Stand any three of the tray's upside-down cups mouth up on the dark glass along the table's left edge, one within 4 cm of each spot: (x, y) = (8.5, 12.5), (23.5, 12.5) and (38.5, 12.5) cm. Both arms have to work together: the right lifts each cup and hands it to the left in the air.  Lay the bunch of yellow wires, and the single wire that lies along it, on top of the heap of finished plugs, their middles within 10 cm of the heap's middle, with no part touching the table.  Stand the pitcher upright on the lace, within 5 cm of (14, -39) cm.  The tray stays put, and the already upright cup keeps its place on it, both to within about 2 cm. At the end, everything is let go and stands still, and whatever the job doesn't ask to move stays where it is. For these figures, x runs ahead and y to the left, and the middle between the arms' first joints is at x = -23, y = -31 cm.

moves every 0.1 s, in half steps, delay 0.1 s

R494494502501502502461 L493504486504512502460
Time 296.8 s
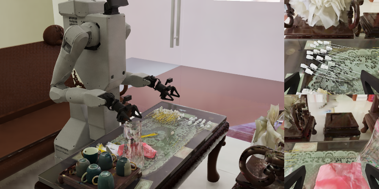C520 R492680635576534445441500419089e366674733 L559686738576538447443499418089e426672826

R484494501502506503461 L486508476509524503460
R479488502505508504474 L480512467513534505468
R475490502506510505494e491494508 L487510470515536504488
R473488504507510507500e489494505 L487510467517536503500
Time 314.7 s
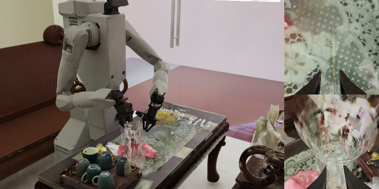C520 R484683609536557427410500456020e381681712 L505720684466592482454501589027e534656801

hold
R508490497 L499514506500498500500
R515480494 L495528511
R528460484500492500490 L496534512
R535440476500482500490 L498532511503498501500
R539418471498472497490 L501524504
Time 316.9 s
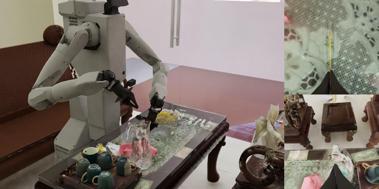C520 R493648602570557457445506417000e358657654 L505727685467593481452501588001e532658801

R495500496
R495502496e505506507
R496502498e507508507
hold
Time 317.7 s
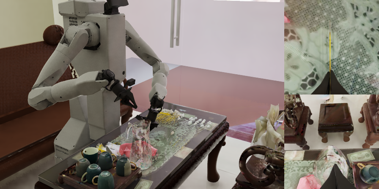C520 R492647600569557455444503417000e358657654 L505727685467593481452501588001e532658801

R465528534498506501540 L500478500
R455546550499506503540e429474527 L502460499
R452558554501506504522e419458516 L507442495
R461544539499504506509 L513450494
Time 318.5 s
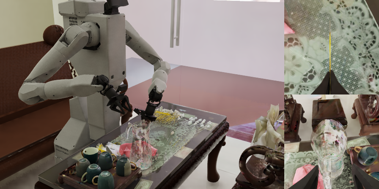C520 R479662614564557448437500422049e341651662 L502714686466592483453499588001e535655802

R486518512 L516478492
R491516508497502499500 L513490494
R489522512 L514492495
R490524514501502502500 L514492495
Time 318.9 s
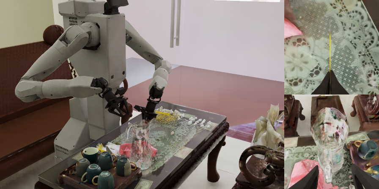C520 R478664615563556447436498423049e338648663 L503711685467592482453501588001e536654802

R491518511 L511492495
R494514509 L509494496
R494514509498502501500 L506494498
R494516509 L503496498
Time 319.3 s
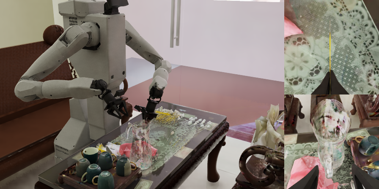C520 R476667616562557446436498424049e336648665 L503711685467592481453501588001e536654802

R494514509
R495508503
R498504501
hold
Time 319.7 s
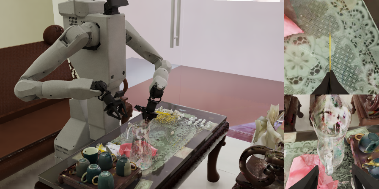C520 R475669618562557445435497424049e336648666 L504711685467592481453501588001e537653803

hold
R516512499502502499500 L514498527500510500499
R531524496505504497500 L527498554500522500499
R533522492504504495500 L536500556502520499499
R528514481 L541502559501518497499
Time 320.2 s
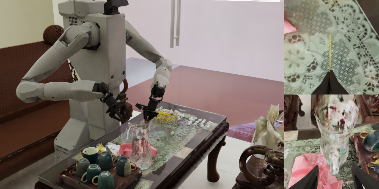C520 R479673619562558447435500424049e339651666 L506710690465592484461501592001e538651806

R527516479e531526503 L536500563499524498499
R525524480e532526505 L533500570500526500499
R527520479 L538500571502524499499
R525522480 L543500570502524499499
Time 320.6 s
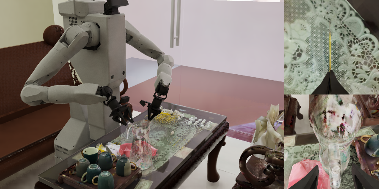C520 R483676615561557445433500425049e344655666 L512710702463592490476501597001e542645815

R523518477 L540500569502524499499
R521514478 L537498569500526500499
R519512482 L537498569500526500499
R519512485 L537500569502524499499e501478548
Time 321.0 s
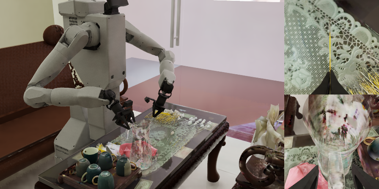C520 R487680611561557445434500425049e348657664 L520710715462592497494501600001e545640823

R514510485 L538500571501524497499e498478547
R511508488 L537500569499526498499
R510506490 L532502572500526500499
R507506495 L535502573502526499499
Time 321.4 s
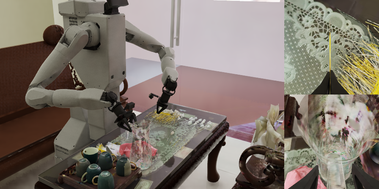C520 R490682609561557445433500425049e351658663 L527709728462592503512501599001e546634831

R504502499 L537500572502526499499
L539498568501524497499
R502500499502500499460 L540500569501524497499
R502500499502500499460 L540502572502526499499
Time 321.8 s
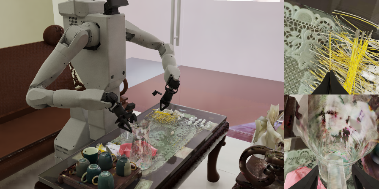C520 R490683608561557445434500425037e352659663 L535709742464593511531501595001e546628840

R502502499500500500464 L537504569502524499499
R502500499500500500481 L531524556502520499499
R501498497500500500482 L525546548502516499499
R500500500500500500482 L513554530500508500499
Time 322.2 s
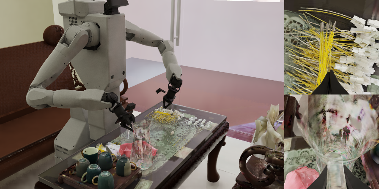C520 R490683608561557446434500425019e352659663 L542712754467593517545500589001e545625845

L499550513
L492530503
L491514497
L491506497501502502514
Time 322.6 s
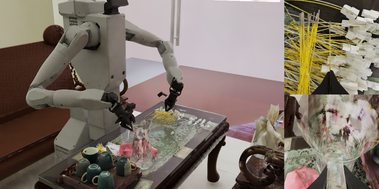C520 R490683608561557446434500425019e352659663 L543718756468593517545499589001e544626846

L491504497499502503513
L491504497499502503511
L494502499
L496502501
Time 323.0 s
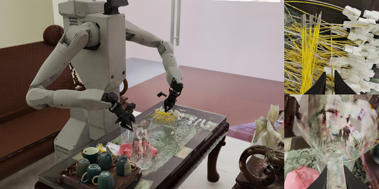C520 R490683608561557446434500425019e352659663 L543718755467593517546500589013e544627845

hold
hold
R501494497 L499478498
R504488495 L500456500
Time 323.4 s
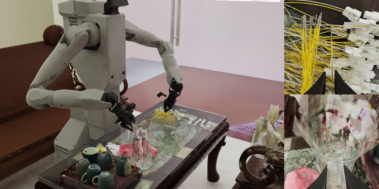C520 R490683608561557446434500425019e352659663 L542718755467593517546500589013e544626845

R506478491 L503440501
R510470486 L513434501
R511458480 L517456503
R514444478498496497490 L512482504
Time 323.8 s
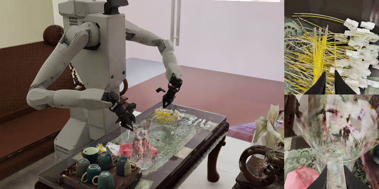C520 R491682607560560448434501425019e353659661 L541707754466592517547501588013e545623847

R515426475497494495490 L507498503
R516410470493494493490 L503502505e509486499
R516392470492494491490e501460441 L502500503e509484499
R515384473490492490490e495450433 L507496500
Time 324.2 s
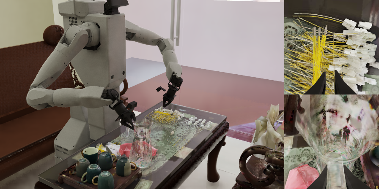C520 R491678605561563452437502423019e354657658 L539708755465592518547501588013e546622847

R514384481489490491490 L514490495
R509388482490492492490
R507398488493494493490e492446445 L495506506
R507410493493494493490e485436440 L495504503
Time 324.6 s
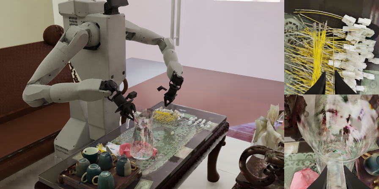C520 R492663603564562456441503419019e352648648 L541707755467593517547501588013e547620847

R509422492490494492490
R507426488490496492490
R507434488492498491490e491452462 Le508488497
R507444495493498493490e489446459 Le508488497
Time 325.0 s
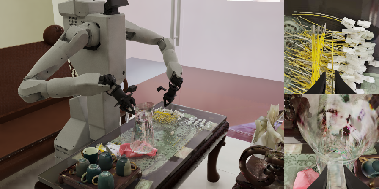C520 R492656602566562457444502417019e350641641 L541708755466592518547500588013e547620847

R508446497491496494490 L506496498
R509446492491498494490 L507496495
R509446492493500490490e496464476 L497502502
R508448494494500492490e495458472 L495504503
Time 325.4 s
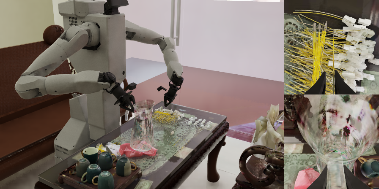C520 R492653603566562458446502416019e349635637 L542707754467593517546501589013e547619846

R509444492490498492490
R509448492490498492490
R509454492492500491490
R508460494494500492490e499482488
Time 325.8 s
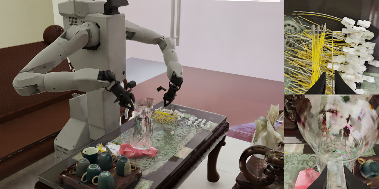C520 R491650602567562458446501416019e348629634 L541707755467593517547500588013e547619846

R509462496494500492490e499484488
R510462493493500493490
R507468493493500493490
R505480494
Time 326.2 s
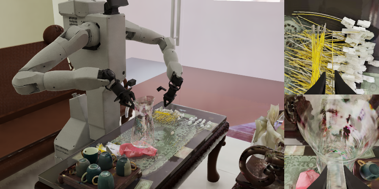C520 R492648602568560458447501415019e347628633 L541707755466593517547500588013e548619846

R502492499
hold
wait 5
R508500529
R517500556
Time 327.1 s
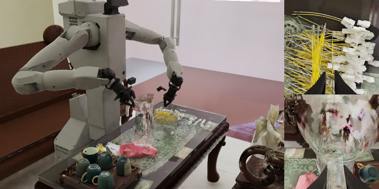C520 R492646602569558456446500416019e348628633 L541707755466593517547500588013e548619846

R520498561502496499490
R524490564502494496490
R520492561e522520500
R519494560499498498490e524522500
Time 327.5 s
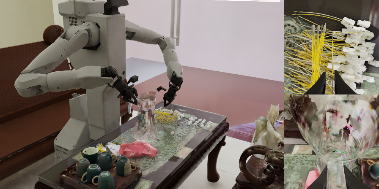C520 R496647616569559458447500415019e351632633 L541707755466593517547500588013e548619846

R523492566
R523490569501496497490
R522494567499496498490
R520500571499490498490
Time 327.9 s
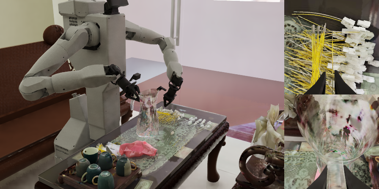C520 R499647627570559460449501414019e355637634 L541707755466593517547500588013e548619846

R515502572498486497490
R511504565499488498490
R505514564499484498490
R503520568499476498490
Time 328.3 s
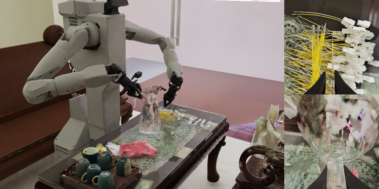C520 R501649640573558465457501410019e358641636 L541707755466593517547500588013e548619846

R500520560499478498490
R492530563499474503490
R488534561497472499490
R489524541497480499490
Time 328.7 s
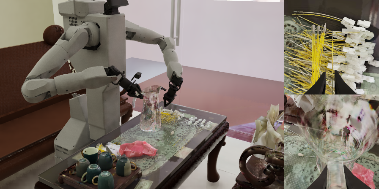C520 R501654653579557479473502404019e355639636 L541707755466593517547500588013e548619846

R487526545500478500490
R490530556500474500490
R494524548502478499490
R489530551501478502490
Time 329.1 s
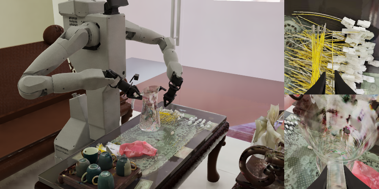C520 R499658662582557492489502401019e351633634 L541707755466593517547500588013e548619846

R490532553499474498490
R494522541501480497490
R492526549503478501490
R492528556499474498490
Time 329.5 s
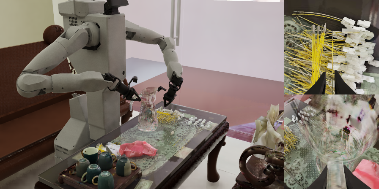C520 R497664672582557506506501400019e350630632 L541707755466593517547500588013e548619846

R497520541501480497490
R494524548503480498490
R496528551502478496490
R498524540503482498490
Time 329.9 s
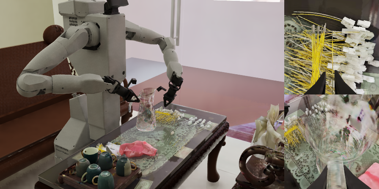C520 R495670680580557518522499402019e350629632 L541707755466593517547500588013e548619846

R499528530504490499490
R503528522503494498490
R504528517
R503526512
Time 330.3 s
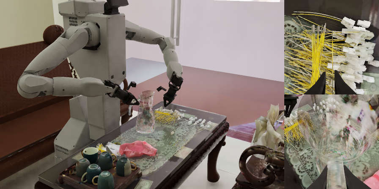C520 R494676684579557523529499404019e351631633 L541707755466593517547500588013e548619846

R503518515
R503514515
R502514513
R500508514
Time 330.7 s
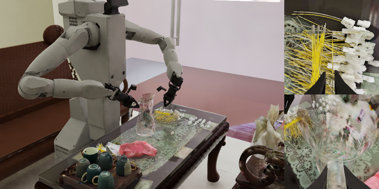C520 R494680684579557523529499404019e351633634 L541707755466593517547500588013e548619846

R502508513
R503510515
R503514515
R500510514
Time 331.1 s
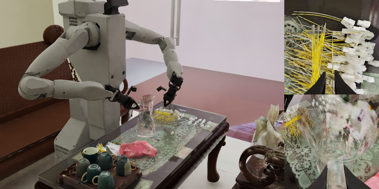C520 R495682684579557523529499404019e351633634 L541707755466593517547500588013e548619846

R497506514
R497504514
R497504514
R497504514
R499504513
R498504511
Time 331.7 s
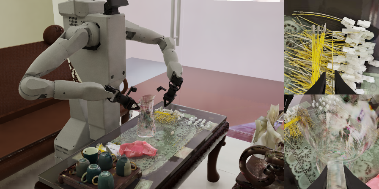C520 R495683684579556524529499404019e351634635 L541707755466593517547500588013e548619846

R497504509
R496504505
R498504504
R498504504
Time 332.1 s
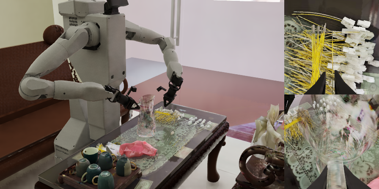C520 R495682685580555524529500404019e351635635 L541707755466593517547500588013e548619846

R497504502500498500537
R498502501500498500537
R496506498499500503532
R495516489496502505511
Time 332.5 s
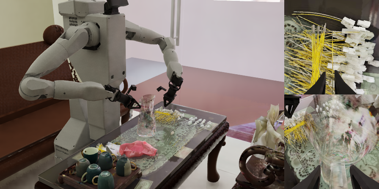C520 R496680687581553526531501405048e351635635 L541707755466593517547500588013e548619846

R495514493
R497510495
R497506495
R480492492 L504492488498494508540
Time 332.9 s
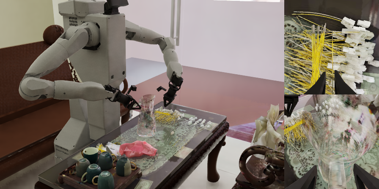C520 R495681687580554526530501405054e350633634 L541707755466593517547500588013e548619846

R462478487 L507484476499486516540
R443466483 L518480466497482521540
R438466484 L522476458497482524540
R456478492 L513484469497488514533
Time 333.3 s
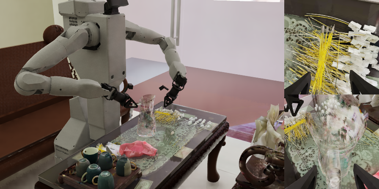C520 R489677684581554525530500404054e347625631 L542704752453588513537506593064e549619845

R461482485501498504536 L512486472497488514517
R477486487501500502536 L506490484500494510500
R468476474498500501523 L512486475499488516500
R478484454499502506506 L516482467499484520500
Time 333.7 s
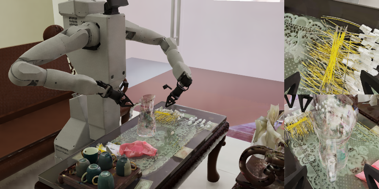C520 R483672680580554525529500404089e344609625 L544702747443582508527510596088e550619841

R489490437498502508500e505424472 L514474457496480527500
R509498421496504508500 L520476458497480524500e516496470
R516508421496504508500 L517476457495480525500e514496471
R519512432500504507500 L520476458497480524500
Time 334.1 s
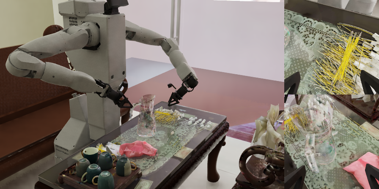C520 R482671668578559522528500404089e345599621 L546697740429571497512516598088e552620837

R521506428497504507500 L520474455497480524500
R526502424497506507500 L512480458498480526500
R524504425497506507500 L512482458498480526500
R524504428499506506500 L512482458498480526500
